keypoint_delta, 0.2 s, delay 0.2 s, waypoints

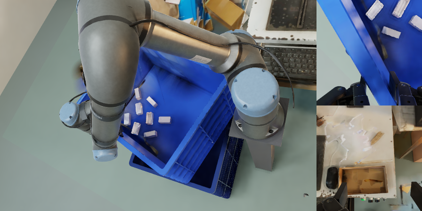R 649 447 472, 15 89 44, 95 0 -31, 87. L -578 925 315, 0 100 0, 91 0 42, 35. Camera 864, -35 85 40, 92 38 0

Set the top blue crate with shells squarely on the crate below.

L472499520467499483528499519
